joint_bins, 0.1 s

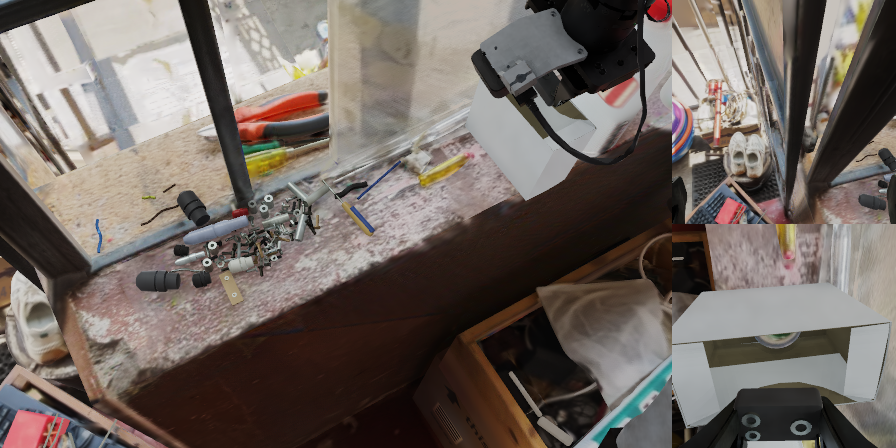R joints -11 108 95 -70 -2 -116, 381 -294 133, 14 1 -99, 95 26 14, 36. L joints 19 52 65 -48 14 9, 276 279 303, 83 2 -55, 3 -100 0, 98. Camera 40 5 616, 44 -10 -89, -23 -97 0

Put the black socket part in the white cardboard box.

128 128 128 128 127 127 79 128 128 128 128 128 128 255
